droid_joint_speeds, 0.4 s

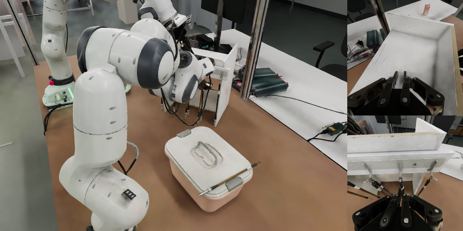R joints 28 13 7 -130 0 186 -1, 568 -110 261, 56 42 -71, 60 -80 0, 7. L joints -9 20 -31 -101 19 148 -13, 630 93 333, 42 -30 -86, -56 -83 1, 23. Camera -12 -938 878, 36 70 -62, 89 -46 -1

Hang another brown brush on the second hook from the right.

[0.00, 0.00, 0.00, 0.00, 0.00, 0.00, 0.00, 1.00, 0.00, 0.00, 0.00, 0.00, 0.00, 0.00, 0.00, 0.74]
